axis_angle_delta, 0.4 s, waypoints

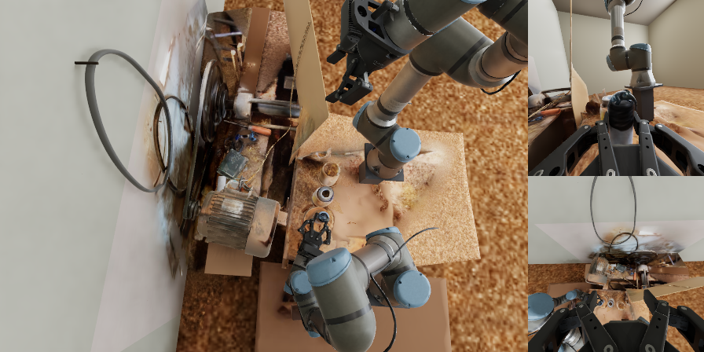R 376 -172 820, 47 1 -88, -1 -100 -1, 87. L 261 7 103, -35 -94 0, -93 35 -9, 45. Camera 487 198 1403, 2 -26 -97, -100 -7 0

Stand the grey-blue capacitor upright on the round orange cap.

left position: 0.0 0.0 -0.5; rotation: -0.94 -0.20 0.26 0.3; gripper: 0.6
